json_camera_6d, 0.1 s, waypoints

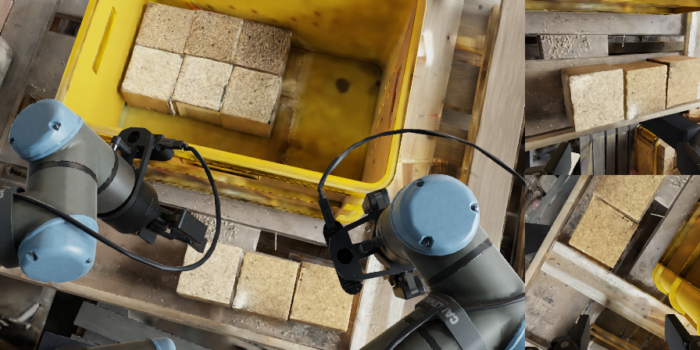R 167 106 888, 0 23 97, -31 -92 21, 65. L -124 100 938, 40 47 79, 87 8 -49, 87. Camera 1151, 0 -28 -96
{"right": {"position": [0.167, 0.106, 0.888], "rotation": [-0.950, 0.305, -0.073, -0.314, -0.925, 0.215], "gripper": 0.065}, "left": {"position": [-0.124, 0.100, 0.938], "rotation": [0.299, -0.877, 0.377, 0.867, 0.085, -0.491], "gripper": 0.087}}

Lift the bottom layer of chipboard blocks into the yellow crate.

{"right": {"position": [0.174, 0.137, 0.952], "rotation": [-0.949, 0.305, -0.076, -0.314, -0.925, 0.215], "gripper": 0.065}, "left": {"position": [-0.124, 0.127, 0.973], "rotation": [0.356, -0.872, 0.337, 0.857, 0.162, -0.489], "gripper": 0.087}}
